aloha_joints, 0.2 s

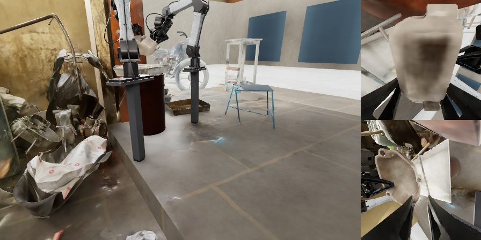R joints -3 76 62 -68 -46 10, 242 -204 568, 14 71 -69, -11 -68 -72, 30. L joints -43 109 96 -53 34 -40, 262 -59 562, -14 -64 -75, -12 -75 66, 65. Camera -615 963 495, 47 -82 -32, -87 -50 -2
[-0.746, 1.896, 1.671, -0.931, 0.598, -0.703, 0.66, -0.060, 1.328, 1.081, -1.185, -0.800, 0.171, 0.30]

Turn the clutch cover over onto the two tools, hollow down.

[-0.780, 1.906, 1.748, -0.997, 0.500, -0.632, 0.26, -0.176, 1.442, 1.153, -1.290, -0.778, -0.058, 0.30]
